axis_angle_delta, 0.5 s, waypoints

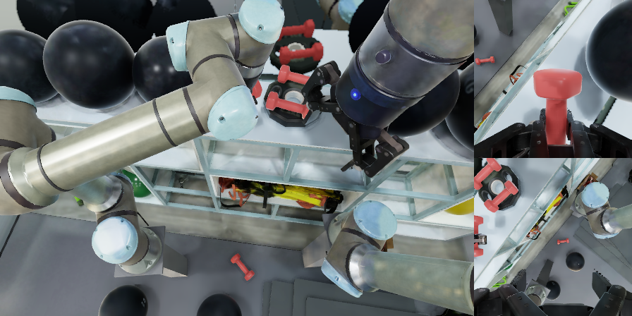R 28 -124 1268, 8 10 -99, -88 -46 -11, 87. L 319 3 1040, 27 15 -95, 85 42 31, 27. Camera -172 19 1629, 46 -1 -89, -7 -100 -2

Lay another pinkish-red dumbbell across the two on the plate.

right position: 0.0 0.1 0.0; rotation: 0.55 0.46 0.69 0.1; gripper: 8.8
left position: 0.0 -2.6 4.5; rotation: -0.88 0.19 0.44 17.8; gripper: 0.0
